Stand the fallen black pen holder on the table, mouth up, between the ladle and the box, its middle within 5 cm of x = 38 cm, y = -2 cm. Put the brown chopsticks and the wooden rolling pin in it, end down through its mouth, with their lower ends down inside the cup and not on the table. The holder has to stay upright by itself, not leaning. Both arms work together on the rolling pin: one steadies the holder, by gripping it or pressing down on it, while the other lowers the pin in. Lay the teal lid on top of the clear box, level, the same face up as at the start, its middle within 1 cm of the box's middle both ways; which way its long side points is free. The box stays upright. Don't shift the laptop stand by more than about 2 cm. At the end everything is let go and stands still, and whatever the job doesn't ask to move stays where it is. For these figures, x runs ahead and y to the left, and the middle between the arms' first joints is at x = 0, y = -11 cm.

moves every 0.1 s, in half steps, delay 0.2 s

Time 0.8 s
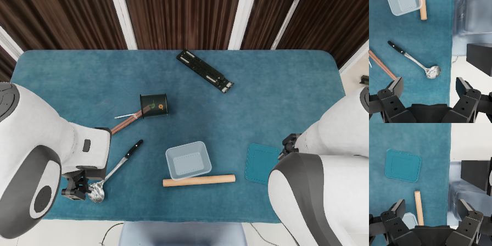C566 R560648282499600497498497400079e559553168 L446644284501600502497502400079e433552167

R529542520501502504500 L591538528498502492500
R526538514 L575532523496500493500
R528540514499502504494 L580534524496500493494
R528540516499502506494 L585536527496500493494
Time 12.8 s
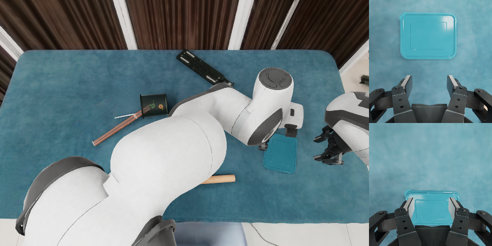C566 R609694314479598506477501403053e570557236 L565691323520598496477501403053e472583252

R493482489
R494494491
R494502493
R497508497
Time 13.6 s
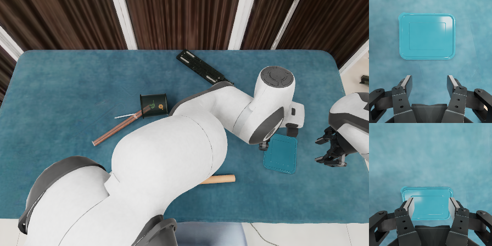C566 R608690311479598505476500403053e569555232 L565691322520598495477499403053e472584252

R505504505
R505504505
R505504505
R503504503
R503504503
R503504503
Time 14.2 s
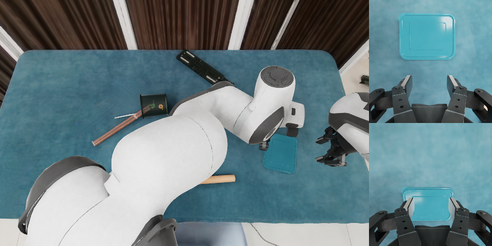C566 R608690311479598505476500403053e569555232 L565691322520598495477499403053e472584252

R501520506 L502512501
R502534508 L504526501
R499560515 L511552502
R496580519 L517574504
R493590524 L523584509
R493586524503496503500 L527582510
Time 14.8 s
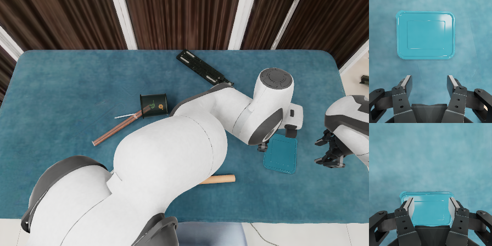C566 R609694311481598504475499403053e569557236 L565694322519598494476498403053e473585253

R497570521503496503500 L527566508505500497500
R498554519505496505500 L525552509505500497500
R498540519508498506500 L520540508506500499500
R496530517508498506500 L516534508506500499500
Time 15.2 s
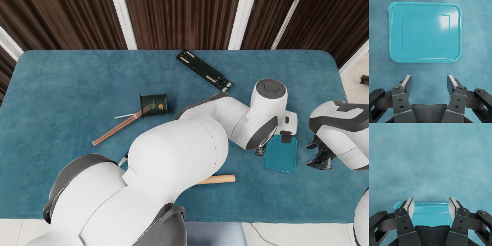C566 R608707312483598502476497403053e570562245 L567706322520598493477497403053e475592256

R497522513508498506500 L512526509506500499500
R495518514508498506500 L512524509506500501500
R495516514508498506500 L510522508506500501500
R497514513508498506500 L510520508506500501500
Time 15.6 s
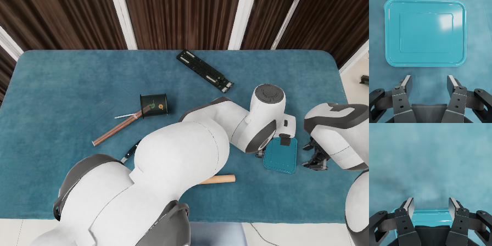C566 R608712313483598502476497403053e570565249 L568711322520598492477497403053e476596257

R497514513508500506500 L510518508506500501500
R497512513508500506500 L508516508506500501500
R499510513508500506500 L507514511506500501500
R499508513508498506500 L507512511508498500500
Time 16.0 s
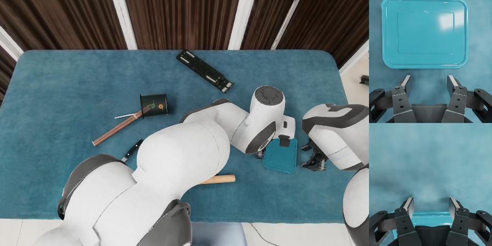C566 R607714313483598502476498403053e571566250 L568713322520598492476497403053e477597257

R499506513508498506500 L506512509508500500500
R497506513508498506500 L506512509506500501500
R496506511506498507500 L506512507506500501500
R496508511506498507500 L504512507506500501500
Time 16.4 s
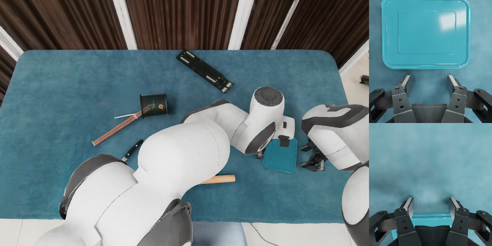C566 R607715313483598502476498403053e571567250 L569714322521598492477497403053e477598258

R496508511506498507500 L506510509506500501500
R496508511506498507500 L506508509506500501500
R496508511506498507500 L506508509506500501500
R496508511506500507500 L504508509506500501500
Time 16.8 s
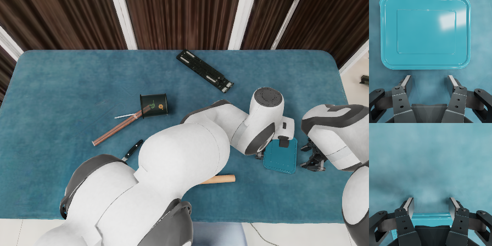C566 R607715313483598502476498403053e571567250 L569714322521598492477497403053e477598258

R496508511505498505500 L504508507
R496506511505498505500 L503508503
R498506509 L502506501
R498506509 L502506500
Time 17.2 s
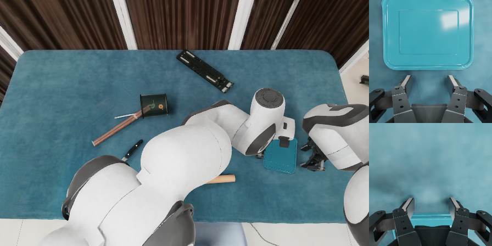C566 R607715314481598504476499403053e572567251 L569715323520598494476499403053e478598257

R497506507 L502504500
R497506507 L500504500
R497506507 L500504500
R497506507 L500504500
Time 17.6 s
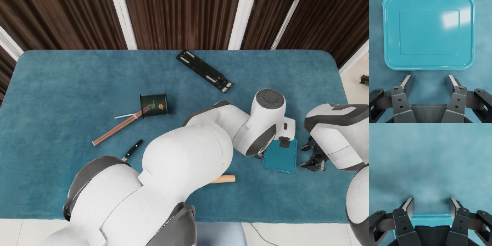C566 R607715314480598504476499403053e572567250 L569715323520598495476500403053e479599257

R497506507 L500504500
R497506507 L500504500
R497506507 L500504500
R497506507 L500504500
R496506507 L500502500
R494504508 L498500499
R494504508 L498498499
R492504508 L498496499
R492504508 L500496498
R492504508 L501496498
R492504508 L505496497
R492504508 L509496496
R492504508 L513496495
R492504508 L517496494
R492504508 L519496493
R492504508 L520496491
R490504509 L519496492
R490504509 L518496490
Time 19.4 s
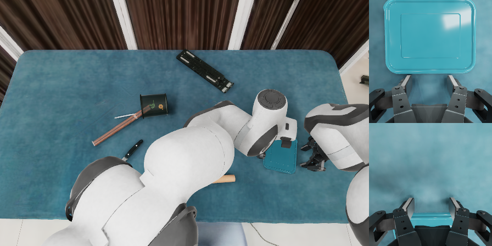C566 R607715314480598504476499403053e572567250 L571715323521598496476501403053e479599257

R486504510 L516496490
R484504510 L516496490
R480504511 L514496490
R478504511 L514496489
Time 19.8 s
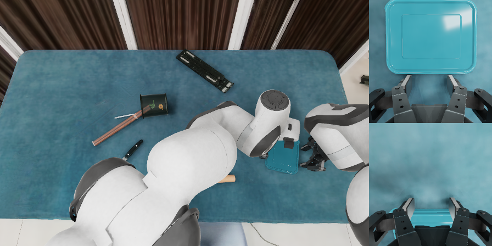C566 R607715314480598504476499403053e572567250 L573714323521598496476501403053e480600256

R478504511 L510496489
R476502512 L510496489
R476494512 L510488489
R476484512 L510482489
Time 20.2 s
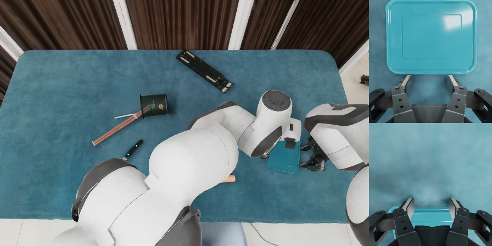C566 R607715314480598504476499403053e572567250 L574714323521598496476502403053e481601256

R476468512 L510468489
R476454512 L509454488
R475426508 L509426486
R472400503 L506400482
R467374498 L503376477
R463360492 L497362472
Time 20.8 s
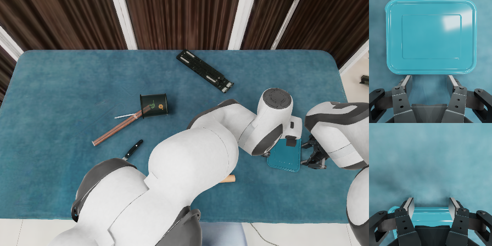C566 R608713316481598506477501403053e572566249 L574712324521598497477502403053e480600256

R441376483 L475378465494500501500
R418398476 L453400460492502502500
R390432470 L425434452492502502500
R372458464495502503500 L407458446490502500500
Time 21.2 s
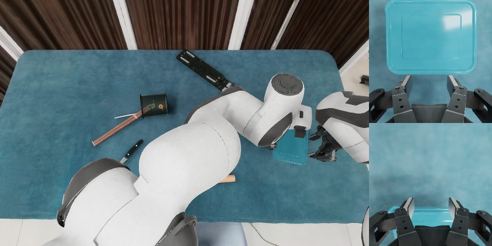C566 R608698318481598507477502403053e570560241 L574697327521598499477504403053e478593254

R391474464495502503500 L426470446491502498500
R391480464 L426472446493502496500
R391480464 L426468448492504494500
R410480468 L445466449494504493500
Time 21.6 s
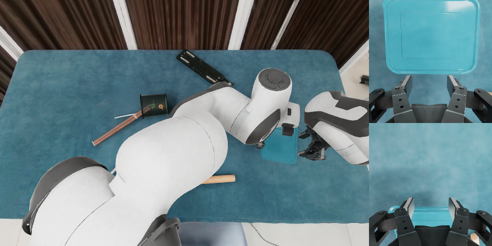C566 R595693317480598506478501403053e566556235 L562694325518598498478502402053e472584252

R402476468 L437464451494504493500
R396476467 L430464449494504493500
R411476470 L445464451494504493500
R402476468 L437464449494502493500
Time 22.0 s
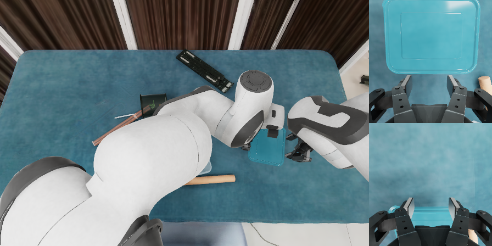C566 R585694316479598505478501403053e564554232 L551694324517598498478502402053e467578250

R396476467 L430464449496502493500
R413476469 L447466451496504493500
R404476467 L439466451496504493500
R398476467 L435466450496504493500
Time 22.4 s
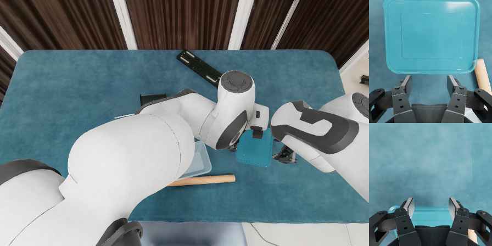C566 R574693314479598505477500403053e561553230 L540694323517598497478501402053e462573248

R415478469 L449468450496504493500
R406478469 L441468450496502493500
R400478468 L435468450496502493500
R415478471 L452470452496502493500
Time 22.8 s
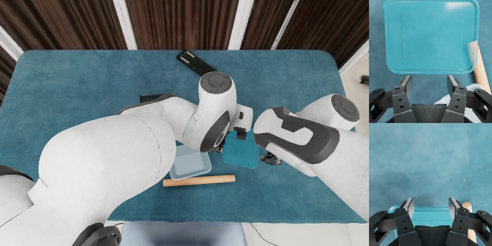C566 R563693313479598505477500403053e559552227 L529693322518598497478501402053e457569246

R406476469 L441470450497504495500
R400476468 L437470449497504495500
R417476470 L452470452499504494500
R409476470 L443470452499502494500
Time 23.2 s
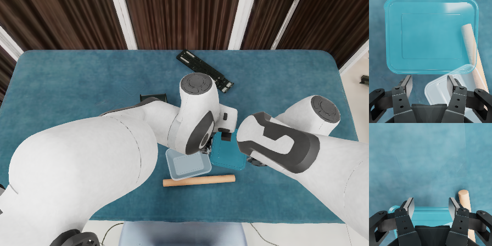C566 R553693312479598505478500403053e557552226 L519693320518598496478500402053e453565243

R402476470 L437472451499502494500
R419476470 L454472451499502494500
R409476470 L445474451499504494500
R404476469 L439474451499504494500
